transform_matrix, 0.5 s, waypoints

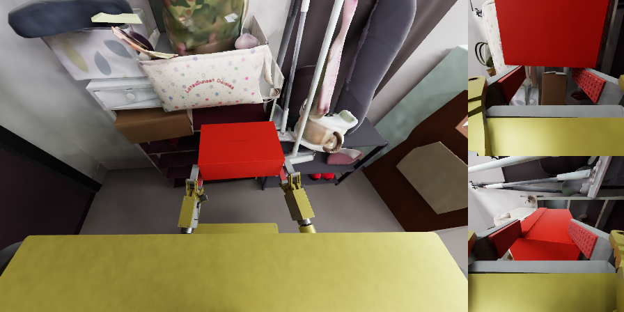R 375 -191 65, 96 21 17, 17 2 -99, 72. L 356 132 63, 98 -10 17, 17 -2 -98, 73. Base. Camera 63 -2 596, 56 0 -83, -1 -100 0
right matrix: 0.213 0.167 0.963 0.375 -0.977 0.022 0.212 -0.191 0.014 -0.986 0.168 0.065; gripper: 0.072
left matrix: -0.098 0.173 0.980 0.356 -0.995 -0.016 -0.097 0.132 -0.001 -0.985 0.173 0.063; gripper: 0.073
base: 0.000 0.000 0.000

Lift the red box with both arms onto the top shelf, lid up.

right matrix: 0.234 0.171 0.957 0.400 -0.972 0.023 0.234 -0.194 0.018 -0.985 0.171 0.070; gripper: 0.071
left matrix: -0.076 0.175 0.982 0.374 -0.997 -0.011 -0.075 0.129 -0.002 -0.985 0.175 0.069; gripper: 0.072
base: 0.000 0.000 -0.001
